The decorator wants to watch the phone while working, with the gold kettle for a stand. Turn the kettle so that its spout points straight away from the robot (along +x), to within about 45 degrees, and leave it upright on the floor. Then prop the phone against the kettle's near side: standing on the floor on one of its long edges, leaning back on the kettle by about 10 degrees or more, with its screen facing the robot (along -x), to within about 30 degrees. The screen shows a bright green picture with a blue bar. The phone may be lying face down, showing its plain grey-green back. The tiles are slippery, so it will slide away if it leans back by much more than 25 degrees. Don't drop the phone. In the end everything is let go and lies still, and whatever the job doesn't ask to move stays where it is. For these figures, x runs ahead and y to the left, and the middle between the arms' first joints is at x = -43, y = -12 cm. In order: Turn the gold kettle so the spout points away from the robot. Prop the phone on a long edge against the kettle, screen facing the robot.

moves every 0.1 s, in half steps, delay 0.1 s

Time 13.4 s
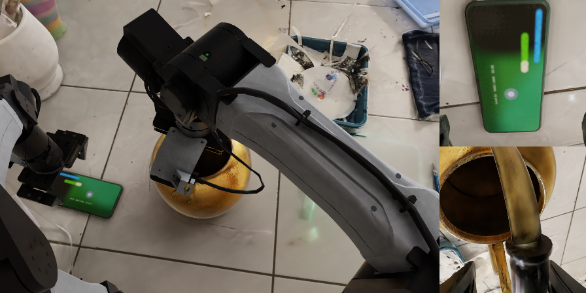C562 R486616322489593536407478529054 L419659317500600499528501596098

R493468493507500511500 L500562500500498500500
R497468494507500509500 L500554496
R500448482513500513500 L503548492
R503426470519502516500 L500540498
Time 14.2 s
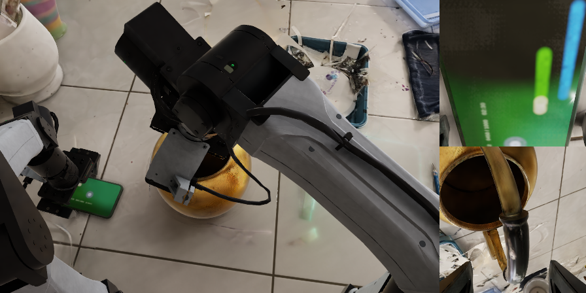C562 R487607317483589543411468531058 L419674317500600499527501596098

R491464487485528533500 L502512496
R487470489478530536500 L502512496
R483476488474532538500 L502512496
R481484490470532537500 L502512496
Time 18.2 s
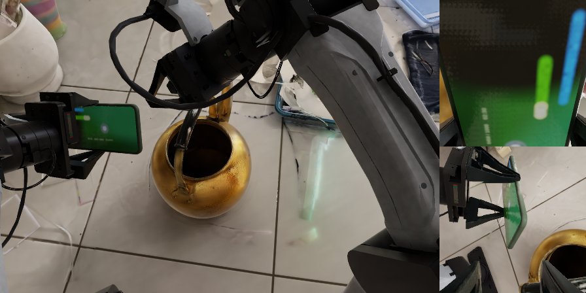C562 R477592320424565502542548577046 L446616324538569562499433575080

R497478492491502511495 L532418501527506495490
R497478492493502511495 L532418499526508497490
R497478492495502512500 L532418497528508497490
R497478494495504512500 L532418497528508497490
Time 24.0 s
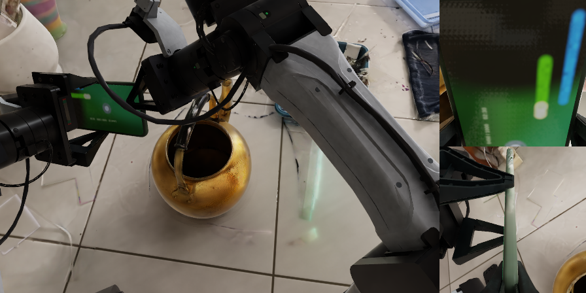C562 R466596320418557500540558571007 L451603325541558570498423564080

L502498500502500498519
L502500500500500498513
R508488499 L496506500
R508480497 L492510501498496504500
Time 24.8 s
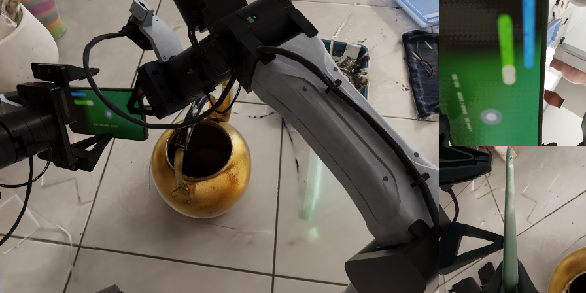C562 R465600321420560500542557570007 L453601324545555571498421562098

R503476494503500506494 L485502489496496504500
R507482487503500506494 L480488474
R510490475504500504494 L471472463
R515512453 L470458461506504505500
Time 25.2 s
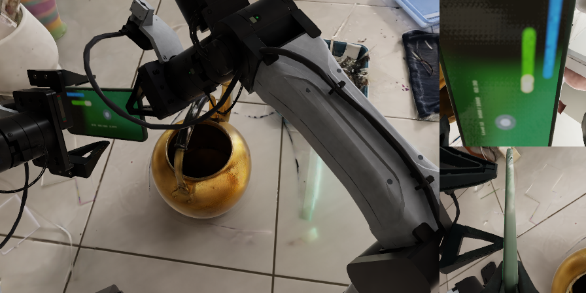C562 R465599319419559499541557571007 L451601321542558569495425566098

R518534437 L475458463510508503500
R513540447 L486466479512510503500
R510542441 L493474487512510503500
R512548439 L497480490508510503500
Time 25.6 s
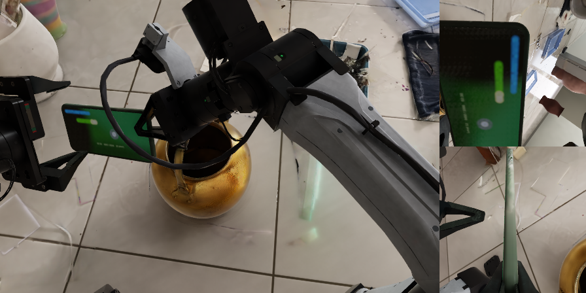C562 R469601311417556499539557572007 L446596315541559570495425566098

R517556429496504496494 L495482491506508501500
R519556429498504496494 L496486496506506501500
R521556432498504496494 L500490500508506501500
R520558438499504494494 L502492500506506501500
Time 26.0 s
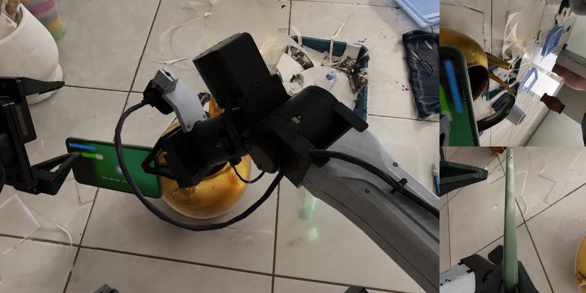C562 R471606300417555498537558573007 L446595313542558570497424565098

R525568448503502494494 L502492500504504500500
R530576459506500497494 L500494500
R529574471506500497494 L500494500
R534578485510494497494 L500496500
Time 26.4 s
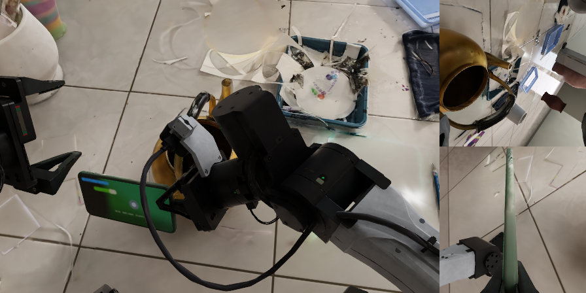C562 R477615288416554498535557574007 L446594313542558570498423564098

R538580498516488500494 L500496502
R542584502518484502494
R544584504522480506494
R544580502523476508494
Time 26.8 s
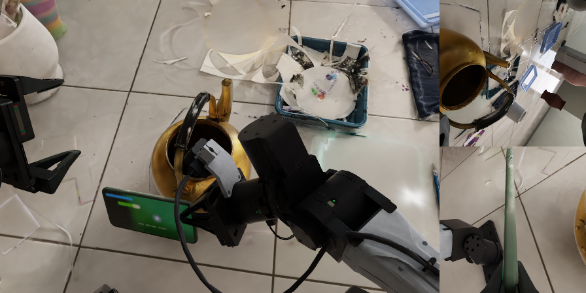C562 R483626288415553498532553579007 L446594314543557570499423563098

R544580500525474508494
R543578496527472511494
R543578496527470513494
R541578494525470510494
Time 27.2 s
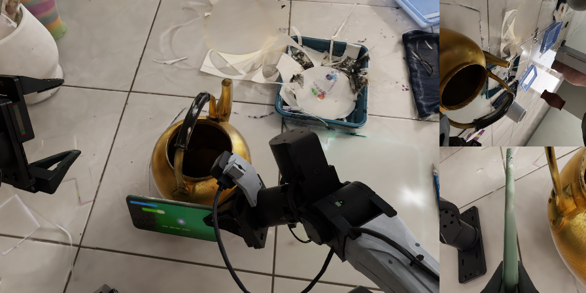C562 R492637290413550498523544587007 L446594314543557570498423563098

R527560493517474510494
R521552488517476510494
R521548486513478509494
R522552484507480507494
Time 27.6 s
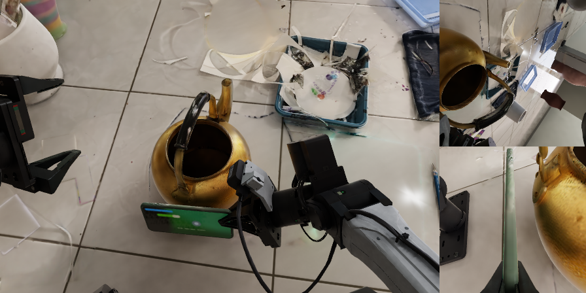C562 R497645291412547495514535592007 L446594314543557570498423563098

R520546484505482507494
R515538485505484507494
R511532485503488506494
R508530483501490506494
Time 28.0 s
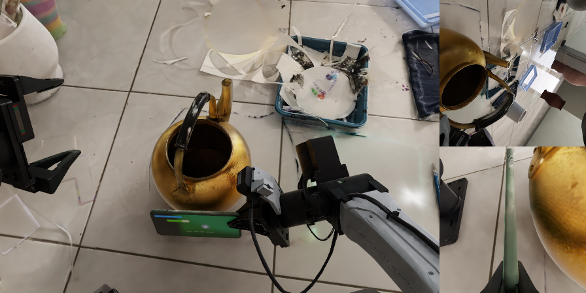C562 R501650292412546492507529595007 L446594314543557570498423563098

R508530481497490506494
R510530481493492505494
R510530481493492505494
R506524482495492506494
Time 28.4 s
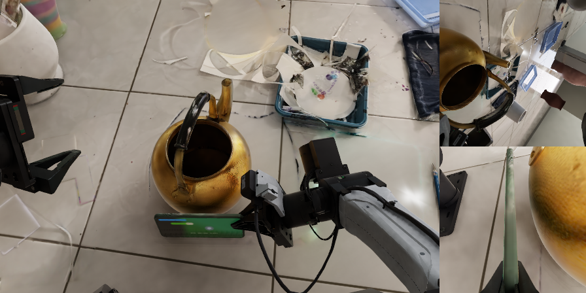C562 R502653292411545491504526597007 L446594314543557570498423563098

R502520482493494505494
R500514482491496505494
R500512482489498505494
R500512482487498505494
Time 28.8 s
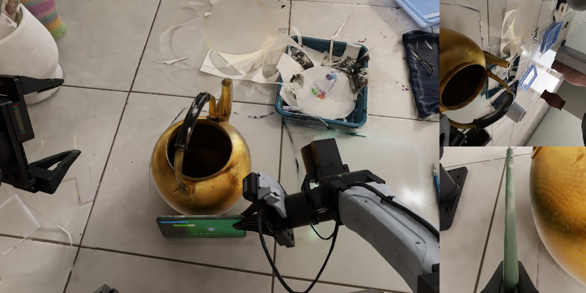C562 R503654292411545491501523597007 L446594314543557570498423563098

R500514482487498505494
R500512484488498503494
R501508488492500501494
R500502496
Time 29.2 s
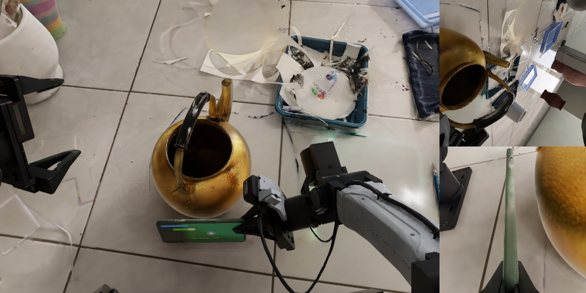C562 R503655290411543488500527596007 L446594314543557570498423563098

hold
hold
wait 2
R499506506502500500494
R501512510504500500494
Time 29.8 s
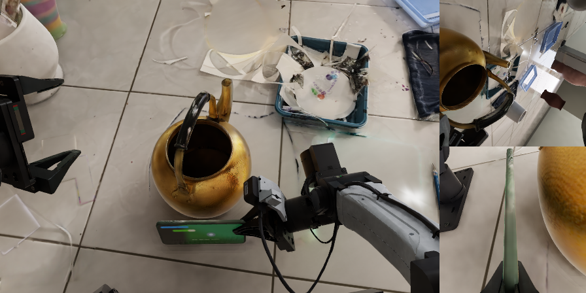C562 R503656290410543488500528596007 L446594314543557570498423563098

R500518516506500499494
R500520520510500499494
R500518520510500499494
R501516514508500499494
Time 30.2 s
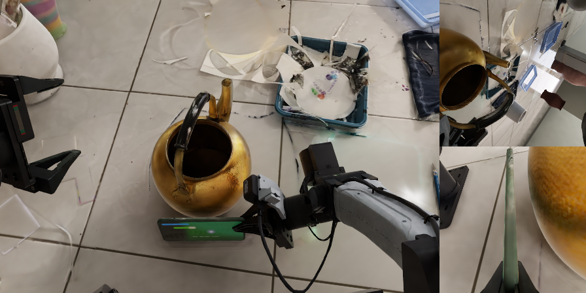C562 R503658292410543489500526597007 L446594314543557570498423563098

R501516510508500499494
R501518508506500499494
R501520506
R501518506
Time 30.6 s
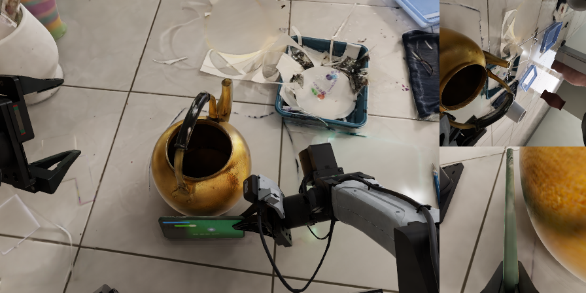C562 R503660293410543490500524597007 L446594314543557570498423563098

R502516504
R502512504
R502510504
R502508504504500496494
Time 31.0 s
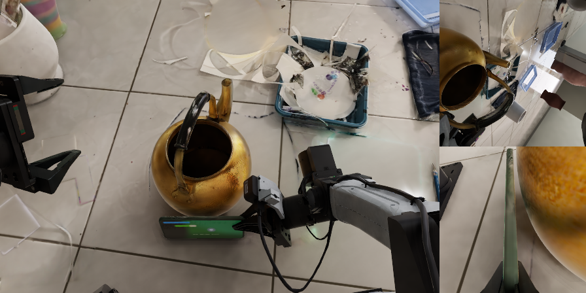C562 R503662294410542490500525597007 L446594314543557570498423563098

R502508504504500496494
R502508504504500496494
R502508504504500496494
R502508502
R502508500
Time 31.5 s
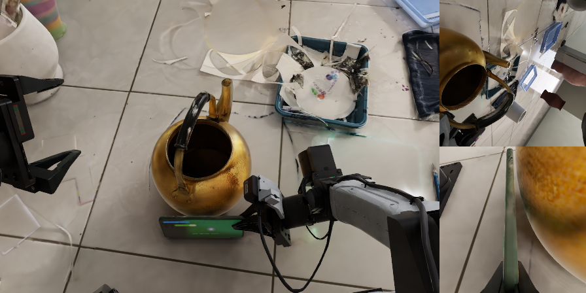C562 R503662294409541490500523597007 L446594314543557570498423563098

R502508500
R502508500
R504506500
R504506500
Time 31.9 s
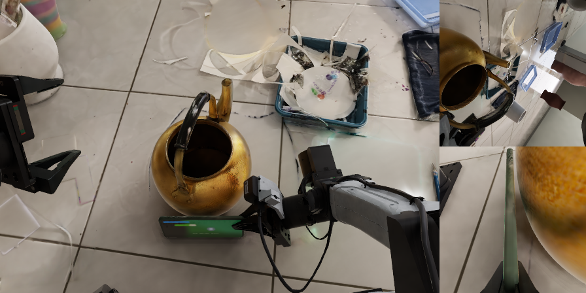C562 R503662294409541490500523597007 L446594314543557570498423563098

R502506500
R502506500
R504506500
R504506502
R502506500
R502506504492500495494
R503506506486500495494
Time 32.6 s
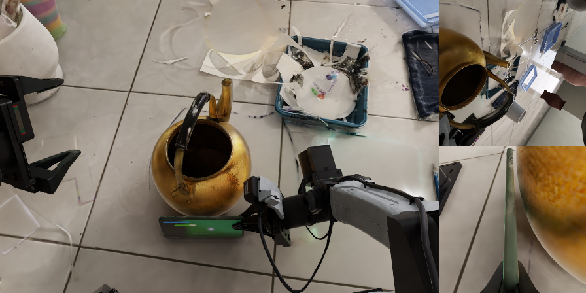C562 R503662294409541490500523597007 L446594314543557570498423563098

R501504510488500497494
R501504508
R501502506498500496514
R501502506500500496506
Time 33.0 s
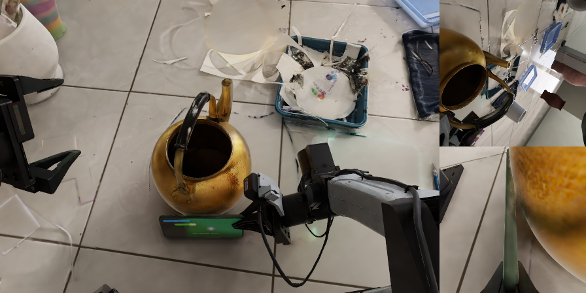C562 R503662294410541488500528596008 L446594314543557570498423563098

R501500506500500498510
R497490506
R501484506501498506500
R507480509503500506500
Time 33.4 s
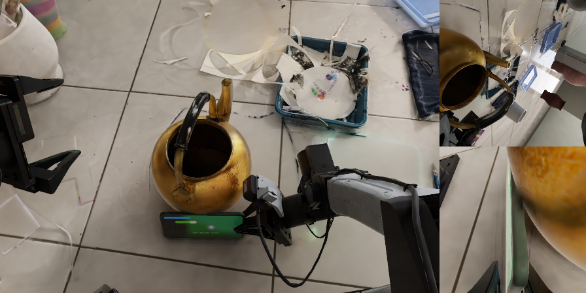C562 R504664294412545487501529596019 L446594314543557570498423563098

R521476512505500507500
R531472511505500507500
R539466516510496503500
R540464518516494502500
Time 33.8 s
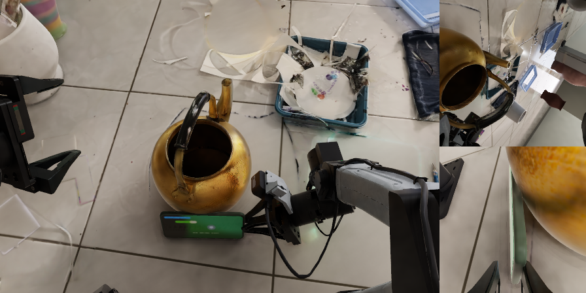C562 R507662294411544486503534594019 L446594314543557570498423563098

R546456521521490490508
R551450517520488480508
R545454516520486476506
R537462514520488478500
